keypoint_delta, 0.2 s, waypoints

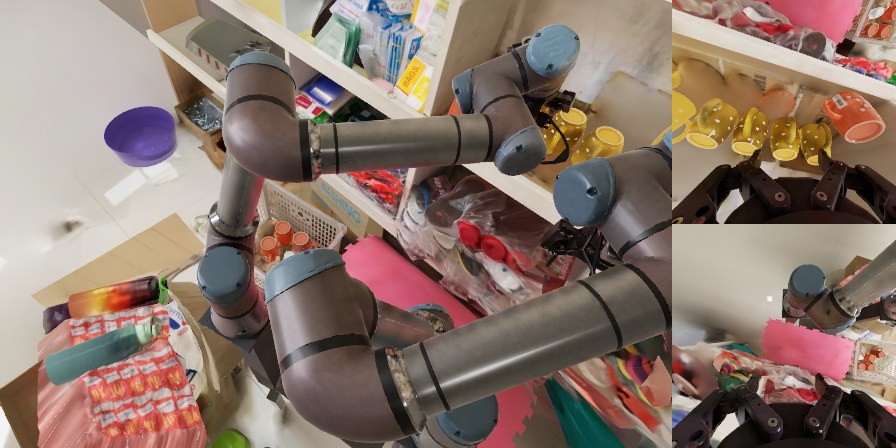R 420 646 339, -1 100 0, -88 0 48, 88. L 443 612 754, 34 77 55, -87 3 50, 88. Camera 1723, 0 82 57, 100 0 0

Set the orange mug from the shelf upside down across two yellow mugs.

R500500500 L467523509431490492456499562
